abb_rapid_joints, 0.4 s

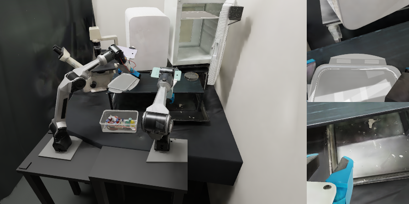R joints -7 37 -42 1 64 136, 200 -292 148, 57 -10 -82, -17 -99 0, 41. L joints -45 119 -124 23 68 106, 457 -53 165, 65 -20 -74, -29 -96 0, 110. Camera -714 -240 786, 81 2 -58, 3 -100 1
T_ROB_R: MoveAbsJ [-6.9,36.8,-42.3,1.1,64.4,136.4], vmax, fine, tool0;
T_ROB_R: g_MoveTo 40.8;
T_ROB_L: MoveAbsJ [-45.4,118.8,-124.1,22.5,67.9,105.5], vmax, fine, tool0;
T_ROB_L: g_MoveTo 110.4;

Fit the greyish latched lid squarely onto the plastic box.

T_ROB_R: g_MoveTo 41.7;
T_ROB_L: MoveAbsJ [-50.7,103.8,-110.4,11.7,66.2,124.5], vmax, fine, tool0;
T_ROB_L: g_MoveTo 99.8;
